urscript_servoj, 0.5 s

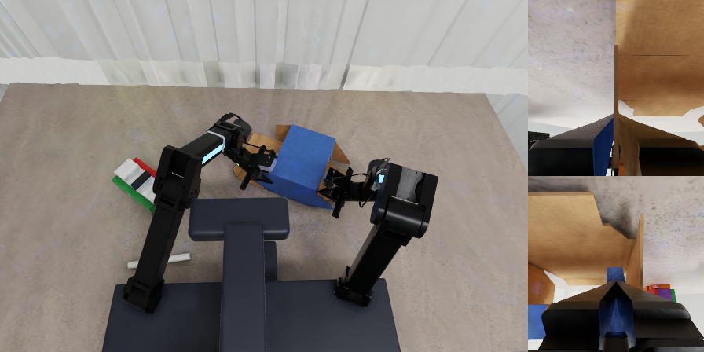R joints -22 111 53 -29 -51 -85, 331 -235 69, 31 70 -64, -91 41 1, 0. L joints -27 145 113 -58 50 90, 376 -70 69, -32 -69 -65, 91 -41 -1, 2. Camera -97 -32 945, 49 -2 -87, -2 -100 1
servoj([-0.3823, 1.9434, 0.9175, -0.5005, -0.8847, -1.4878]) # right
rq_move(255) # right
servoj([-0.4658, 2.5340, 1.9678, -1.0104, 0.8702, 1.5654]) # left
rq_move(247) # left

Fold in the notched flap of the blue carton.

servoj([-0.3408, 1.9453, 0.8995, -0.4252, -0.8729, -1.4169]) # right
servoj([-0.4659, 2.5397, 1.9679, -1.0072, 0.8672, 1.5594]) # left
rq_move(254) # left
